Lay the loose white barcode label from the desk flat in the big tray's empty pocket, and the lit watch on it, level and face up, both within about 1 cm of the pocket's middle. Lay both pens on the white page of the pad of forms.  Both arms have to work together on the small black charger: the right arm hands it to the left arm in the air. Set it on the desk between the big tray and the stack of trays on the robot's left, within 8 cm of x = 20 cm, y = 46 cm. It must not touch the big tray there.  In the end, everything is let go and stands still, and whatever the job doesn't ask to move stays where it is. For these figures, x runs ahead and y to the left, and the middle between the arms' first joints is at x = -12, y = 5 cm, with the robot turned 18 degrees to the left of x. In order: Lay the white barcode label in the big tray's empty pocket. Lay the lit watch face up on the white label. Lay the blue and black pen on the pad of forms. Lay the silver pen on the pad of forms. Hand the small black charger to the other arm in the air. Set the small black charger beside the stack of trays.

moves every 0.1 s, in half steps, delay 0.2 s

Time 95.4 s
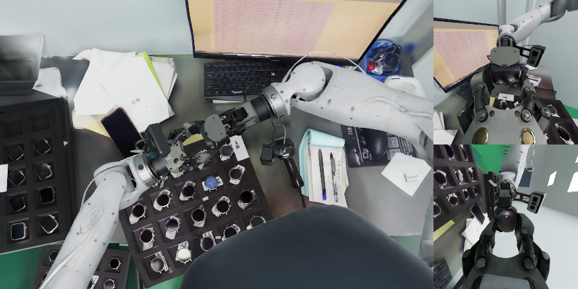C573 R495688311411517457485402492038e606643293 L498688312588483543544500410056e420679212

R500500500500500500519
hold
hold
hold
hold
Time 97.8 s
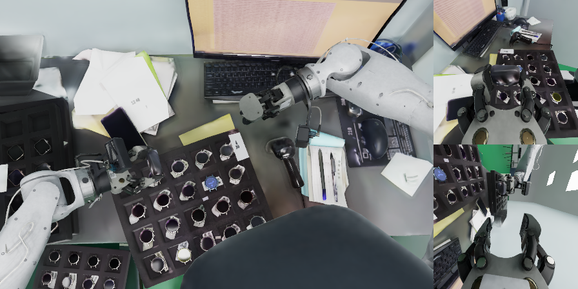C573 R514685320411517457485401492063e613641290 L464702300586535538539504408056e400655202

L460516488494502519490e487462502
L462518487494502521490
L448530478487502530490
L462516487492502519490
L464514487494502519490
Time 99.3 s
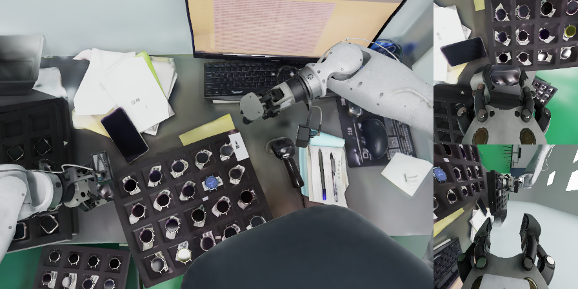C573 R514684321411517457485401492063e614641290 L431719288548585520532504405056e395638201

L463522485492502521490
L466524488492502521490
L453538482487502530490
L459548484486504533490
L467550486488504534490e509488540
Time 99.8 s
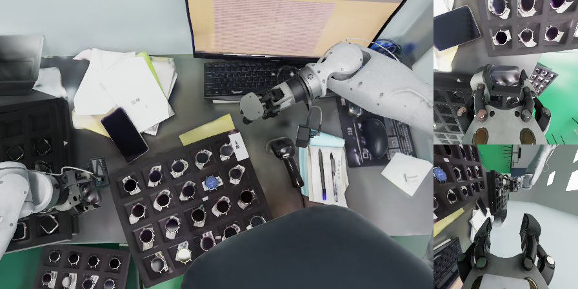C573 R514684321411517457485401492063e614641290 L420725284529595512530502405056e395635204

L480556490486504531490e514492550
L486558492486504531490
L497538497492502519490
L502534492494502505490
L497538495
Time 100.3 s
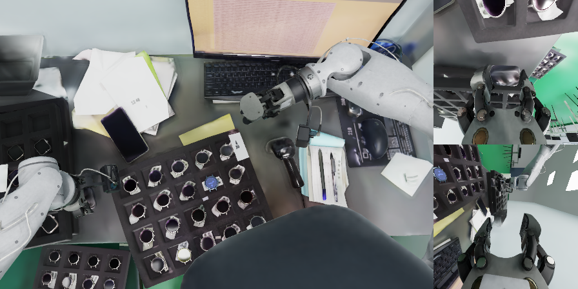C573 R514684321411517457485401492063e614641290 L413737282502600501527501404056e398635214

L498540493
L500534494e508500517
L499526496e508496517
L497518497
L496516501
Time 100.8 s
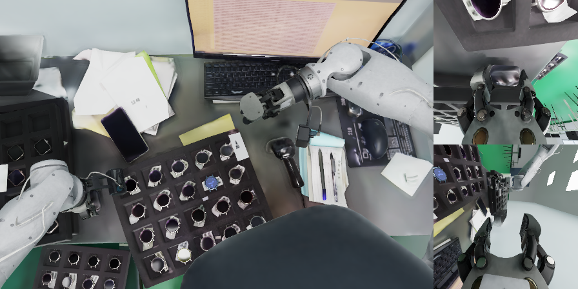C573 R514684321411517457485401492063e614641290 L414745281501600500527500404056e400638217

L499516498
L499516496
L499516496
L499516496e506492514
L499512496e506488514
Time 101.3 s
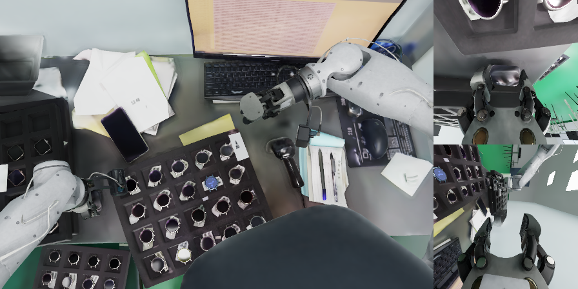C573 R514684321411517457485401492063e614641290 L413748282501600500527500404056e401638219

L494504498
L496502501
hold
hold
hold
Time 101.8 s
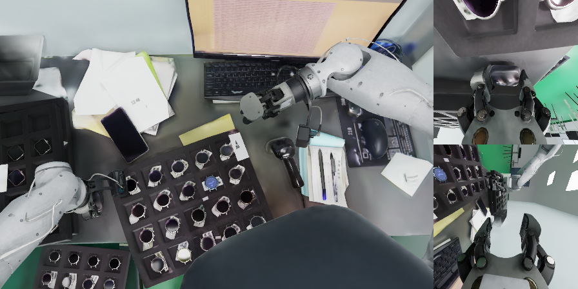C573 R514684321411517457485401492063e614641290 L413750281501600500527500404056e402637221

L499504498
L501506498
L501508498
L501510498
L499510498
L499508498e503492509
L501508498e505490512
L498506499
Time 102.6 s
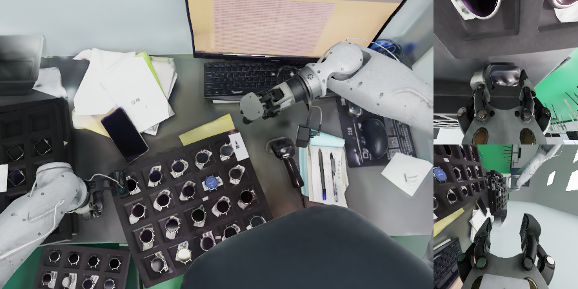C573 R514684321411517457485401492063e614641290 L413751281501600500527500404056e402638222

L498506499
L498506499
L501508498
L501510496
L501508496500500500518
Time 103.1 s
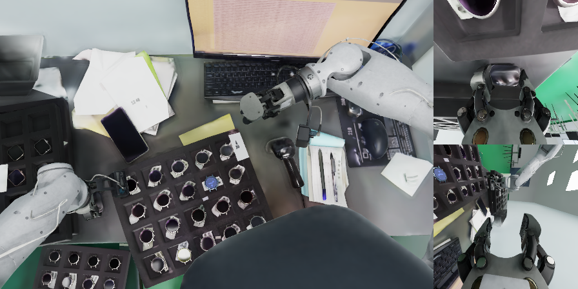C573 R514684321411517457485401492063e614641290 L413753281500600500527500404056e403637223

L500500500500500500518
L500500500500500500514
hold
hold
L500472500
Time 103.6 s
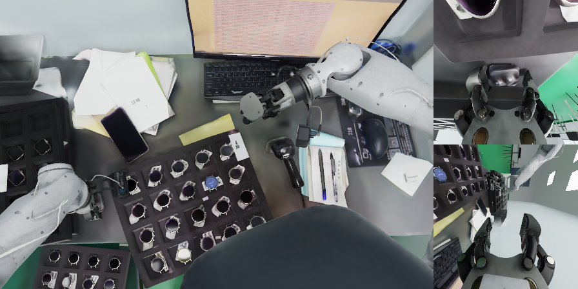C573 R514684321411517457485401492063e614641290 L413753281500600500527500404073e403637223

L500444500
L501418504
L503408505
L502402507
L500402506
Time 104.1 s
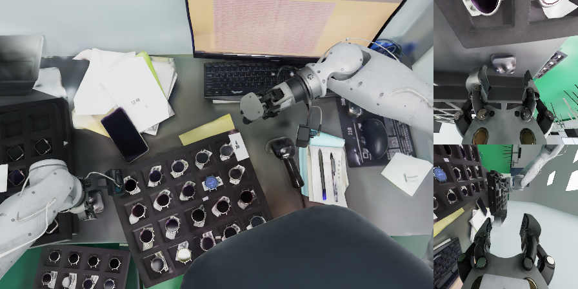C573 R514684321411517457485401492063e614641290 L413742281500600499527499404073e401631220

L500440506
L501480504
hold
hold
hold
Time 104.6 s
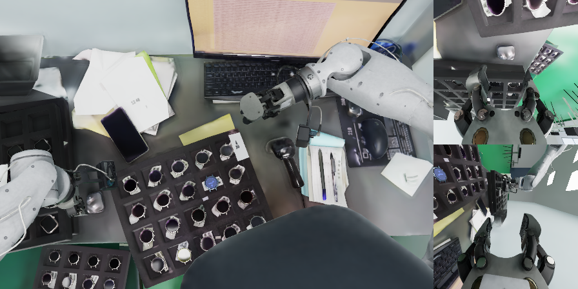C573 R514684321411517457485401492063e614641290 L413727282500600500527500404073e398624215

hold
hold
hold
hold
hold
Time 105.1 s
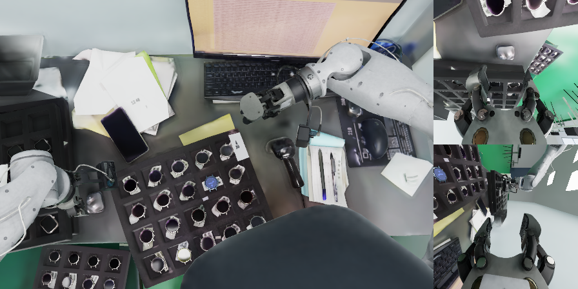C573 R514684321411517457485401492063e614641290 L413727282500600500527500404073e398624215

hold
hold
hold
hold
hold
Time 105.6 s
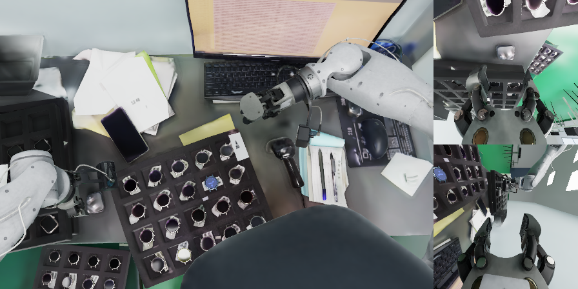C573 R514684321411517457485401492063e614641290 L413727282500600500527500404073e398624215

done
